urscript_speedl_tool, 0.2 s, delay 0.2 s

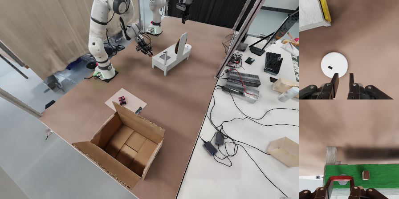R 1 759 1141, 60 48 -64, 73 1 69, 33. L 367 576 1466, -1 100 0, -52 -1 86, 22. Camera 864, -1 81 58, 100 2 0

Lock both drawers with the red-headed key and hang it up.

speedl(in_tool([0.000, 0.000, 0.000, 0.00, 0.00, 0.00]), a=5) # right
rq_move(254) # right
speedl(in_tool([0.000, 0.000, 0.000, 0.00, 0.00, 0.00]), a=5) # left
rq_move(192) # left
